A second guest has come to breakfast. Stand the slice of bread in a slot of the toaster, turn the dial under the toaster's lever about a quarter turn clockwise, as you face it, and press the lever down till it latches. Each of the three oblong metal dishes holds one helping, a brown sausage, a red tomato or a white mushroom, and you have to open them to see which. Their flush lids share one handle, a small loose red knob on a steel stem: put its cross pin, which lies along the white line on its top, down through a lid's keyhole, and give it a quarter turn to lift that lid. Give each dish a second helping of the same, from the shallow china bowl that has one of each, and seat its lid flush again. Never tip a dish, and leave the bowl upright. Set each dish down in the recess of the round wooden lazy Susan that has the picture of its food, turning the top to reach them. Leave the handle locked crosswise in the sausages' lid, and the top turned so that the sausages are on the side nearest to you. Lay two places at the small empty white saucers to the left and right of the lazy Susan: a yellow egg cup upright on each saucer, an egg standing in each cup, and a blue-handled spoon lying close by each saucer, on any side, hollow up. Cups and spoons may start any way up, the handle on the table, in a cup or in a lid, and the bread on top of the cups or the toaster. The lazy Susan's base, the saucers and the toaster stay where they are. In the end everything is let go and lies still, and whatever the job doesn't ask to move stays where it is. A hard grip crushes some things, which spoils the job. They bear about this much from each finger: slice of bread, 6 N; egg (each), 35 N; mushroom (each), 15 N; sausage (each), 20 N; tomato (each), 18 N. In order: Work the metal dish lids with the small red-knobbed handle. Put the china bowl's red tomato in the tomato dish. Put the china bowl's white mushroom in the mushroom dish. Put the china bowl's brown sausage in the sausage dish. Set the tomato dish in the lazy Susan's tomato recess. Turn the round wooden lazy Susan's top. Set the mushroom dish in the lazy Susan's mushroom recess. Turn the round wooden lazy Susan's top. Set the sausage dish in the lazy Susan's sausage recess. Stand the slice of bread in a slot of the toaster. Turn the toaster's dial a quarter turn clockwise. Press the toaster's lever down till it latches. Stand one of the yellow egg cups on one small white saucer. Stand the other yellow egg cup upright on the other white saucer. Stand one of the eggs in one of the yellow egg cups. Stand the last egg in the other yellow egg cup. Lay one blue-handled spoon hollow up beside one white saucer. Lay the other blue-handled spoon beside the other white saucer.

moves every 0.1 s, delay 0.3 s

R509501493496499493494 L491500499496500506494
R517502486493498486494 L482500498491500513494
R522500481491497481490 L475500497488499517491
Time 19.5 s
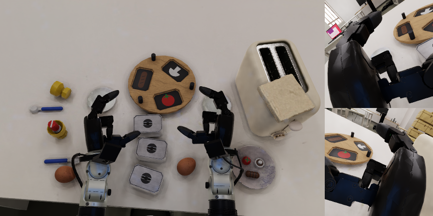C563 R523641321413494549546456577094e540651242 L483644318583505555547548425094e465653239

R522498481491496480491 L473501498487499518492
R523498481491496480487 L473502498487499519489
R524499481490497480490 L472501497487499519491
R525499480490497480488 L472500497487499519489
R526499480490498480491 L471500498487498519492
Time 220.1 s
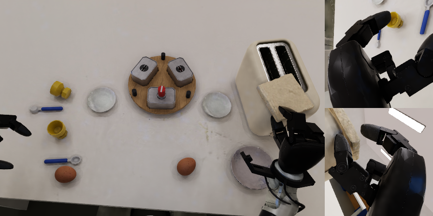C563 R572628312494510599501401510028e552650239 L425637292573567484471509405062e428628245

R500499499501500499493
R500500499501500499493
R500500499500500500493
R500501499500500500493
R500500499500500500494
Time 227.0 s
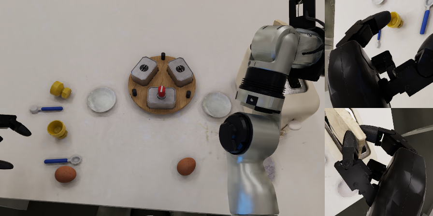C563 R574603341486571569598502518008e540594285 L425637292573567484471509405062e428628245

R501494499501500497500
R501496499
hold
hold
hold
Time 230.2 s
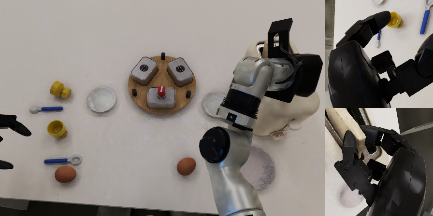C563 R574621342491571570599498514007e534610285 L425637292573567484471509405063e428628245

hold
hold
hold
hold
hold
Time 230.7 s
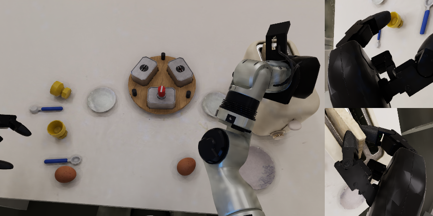C563 R574623342491570571599498514007e534611285 L425637292573567484471509405063e428628245

hold
R500500500500500499525
R500500500500500499525
R500500500500500500518
R501499500500500500513
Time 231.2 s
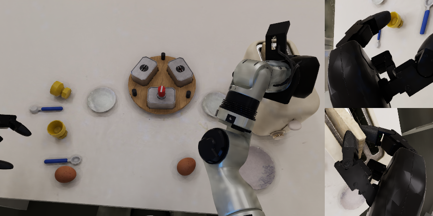C563 R573623342491570571599498515008e534611285 L425637292573567484471509405063e428628245

R501499500500500500509
R501499500500500500507
R500499500500500500506
R500499500500500500506
R500499500500500500506
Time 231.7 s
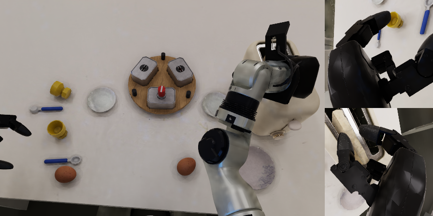C563 R573623342491570571599498515021e534611285 L425637292573567484471509405063e428628245

R499499500500500500506
R500499500500500500505
R500499500500500500505
R500500500500500500505
R501493493500500499505
R502486487500500499505
R510482480500502498505
R514483477500504498505
R524488475500506495505
R530493475500508494505
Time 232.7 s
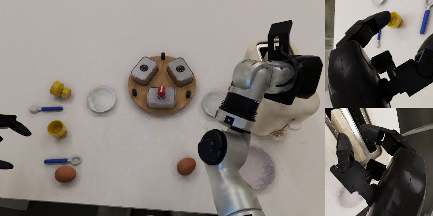C563 R574619339490570571599498516022e535613285 L425637292573567484471509405063e428628245

R528496480500507494505
R529498482500506494505e520512496
R532502482499507493505e523514494
R536504481500508493505
R521503489501504496505
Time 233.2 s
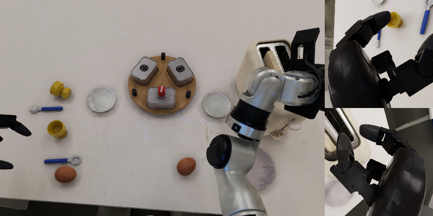C563 R584616330501570571599491507022e540617284 L425637292573567484471509405063e428628245

R523506487500502496507
R528510483500501496507
R533512479500501496506
R528515477501496498521
R525519475500492500521e527526474
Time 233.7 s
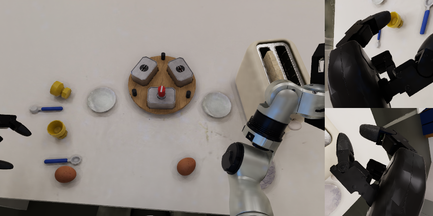C563 R598617322515571569598481499023e549623280 L425637292573567484471509405063e428628245

R520517478501491500517e524523474
R510519481500487504518
R501525482499483507515
R493527480497483511512
R484525484496484513510
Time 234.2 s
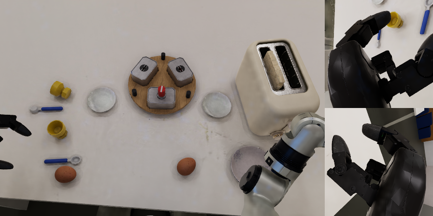C563 R607625312508572569597480509038e557632270 L425637292573567484471509405063e428628245

R479523487495485514508
R478524486494486514507
R477525486494485515506
R477525487494485515506
R486516490497491510506
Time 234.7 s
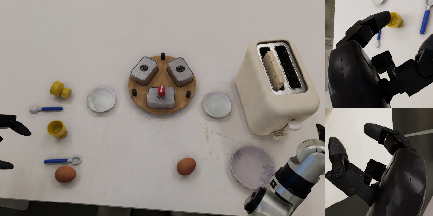C563 R600637307477575562594500535045e560639262 L425637292573567484471509405063e428628245

R488514491497493508505
R489515490497493508505
R489516490496493509505
R492514493497494507505
R495512495498496506505
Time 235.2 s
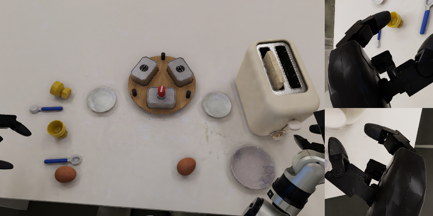C563 R591645305456574551585516550045e559642258 L425637292573567484471509405063e428628245

R496512496498498505505
R498510495498499504505
R501509497499500503505
R502508499499501502505
R502508501500501502505
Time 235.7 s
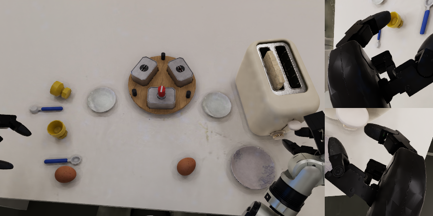C563 R586650305444571543578526558045e558643256 L425637292573567484471509405063e428628245

R503507501500502501505
R504505499500502501505
R504503497500502501505
R504502496500502501505
R504501496501502501505
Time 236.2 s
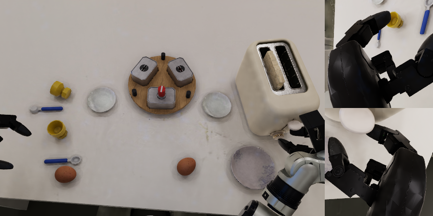C563 R585652306443571542577527558045e557643257 L425637292573567484471509405063e428628245

R505501496501502501505
R505501496501502501505
R504501496500502500505
R503501497500501500505
R502500498500501500505
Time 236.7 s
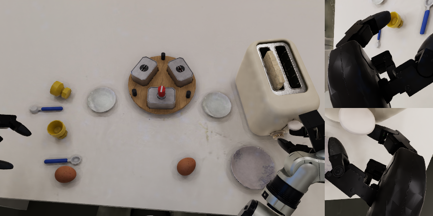C563 R585652306443570542577528558045e557643257 L425637292573567484471509405063e428628245

R501500499500500500505
R501500499500500500505
R500500500500500500505
R500499500500500500505
R500499500500500499505
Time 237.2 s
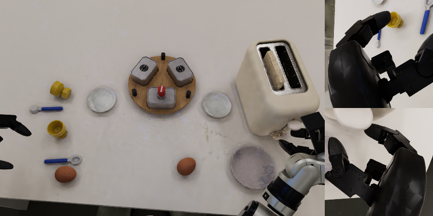C563 R586653306443570543577528557045e557644256 L425637292573567484471509405063e428628245

R500500500500500500505
R500500500500500500505
R500501500500500500505
R500501500500500500505
R500505502500500500505
R499509504500500500505
R499509504499500500505
R499509502500500501505
R499508501500499501505
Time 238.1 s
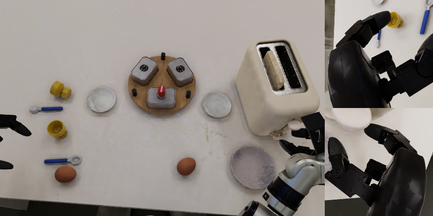C563 R586653306444570543578527557045e557644256 L425637292573567484471509405063e428628245

R498506501500499501505
R497505500500500500505
R495505499500500500505
R494503499500500500505
R495500499500500500505
